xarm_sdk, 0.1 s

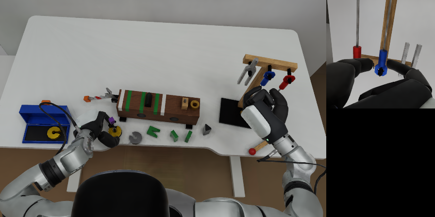R 347 -359 240, 94 -35 0, 35 93 -12, 23, tips -11 92 190, -11 131 193, -17 98 120, -37 101 116, -58 102 120. L 324 98 20, 13 -45 -88, 95 32 -2, 49, tips -6 72 201, -4 136 206, 5 92 125, 26 97 121, 46 100 126. Camera -22 -13 868, 45 -7 -89, -5 -100 5
right.set_servo_cartesian([347.1, -359.1, 239.7, -88.5, 83.3, -109.1])
right.set_gripper_position(200)
right.move_thumb(-10.6, 92.4, 190.2)
right.move_index(-10.8, 130.8, 192.9)
right.move_middle(-16.9, 97.9, 120.3)
right.move_ring(-37.5, 101.0, 116.2)
right.move_little(-57.8, 102.5, 120.3)
left.set_servo_cartesian([324.0, 98.2, 20.2, -178.6, 28.1, 109.1])
left.set_gripper_position(410)
left.move_thumb(-5.6, 71.5, 201.4)
left.move_index(-4.4, 135.6, 206.0)
left.move_middle(5.2, 92.2, 124.6)
left.move_ring(25.5, 97.4, 121.4)
left.move_little(45.6, 100.5, 125.8)

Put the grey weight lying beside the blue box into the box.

right.set_servo_cartesian([347.2, -358.9, 239.7, -87.9, 83.3, -108.5])
right.set_gripper_position(231)
right.move_thumb(-10.6, 92.5, 190.2)
right.move_index(-10.7, 130.3, 192.6)
left.set_servo_cartesian([321.8, 104.4, 31.8, -178.7, 28.1, 109.0])
left.set_gripper_position(472)
left.move_thumb(-5.6, 72.0, 201.3)
left.move_index(-4.4, 135.1, 205.9)
